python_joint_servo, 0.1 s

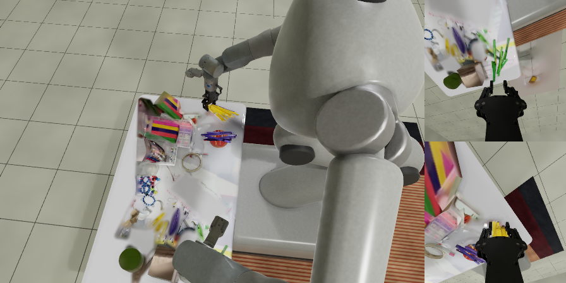R joints 5 22 -18 -61 85 40 -50, 310 -322 33, 2 -4 -100, -61 -79 2, 38. L joints -48 73 101 -92 11 2 -38, 262 382 154, 3 -10 -99, -93 36 -6, 29. Camera 215 500 1100, 5 -51 -86, -99 -11 0
right.servo_j([0.079, 0.387, -0.319, -1.069, 1.476, 0.699, -0.875])
right.gripper.move(0.038)
left.servo_j([-0.843, 1.271, 1.755, -1.608, 0.194, 0.027, -0.669])
left.gripper.move(0.029)

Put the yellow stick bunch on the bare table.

right.servo_j([0.116, 0.370, -0.351, -0.979, 1.441, 0.675, -0.814])
right.gripper.move(0.000)
